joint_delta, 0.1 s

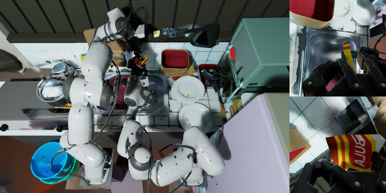R joints -61 -79 98 -134 35 189 89, 583 32 432, 98 -12 -14, 18 77 62, 87. L joints -31 25 21 -80 -39 91 -102, 589 10 458, -26 -46 -85, -96 -1 30, 32. Camera -194 -25 1369, 48 2 -88, 1 -100 -1

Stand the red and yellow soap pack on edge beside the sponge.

R485527504512481506482501 L500500500500500500500468
